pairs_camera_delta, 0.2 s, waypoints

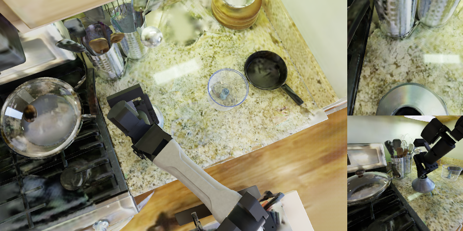R -111 8 803, -27 -43 86, 91 -40 8, 53. Camera 903, 0 -23 -97

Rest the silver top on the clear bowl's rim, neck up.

position x=+48 y=-32 z=-58 rotation rx=+0.9 ry=-0.5 rz=+0.1 grip=-40
